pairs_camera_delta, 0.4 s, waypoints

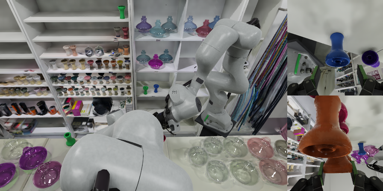R 5 185 931, -73 43 53, -17 64 -75, 54. L -35 395 802, 29 93 21, 84 -35 42, 80. Camera 1136, 0 -76 -65

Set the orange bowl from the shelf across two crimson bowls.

R: position x=-1 y=+8 z=+8 rotation rx=+0.1 ry=+0.2 rz=-0.2 grip=-40 | L: position x=+5 y=+28 z=+8 rotation rx=+0.4 ry=+0.0 rz=+0.4 grip=+1
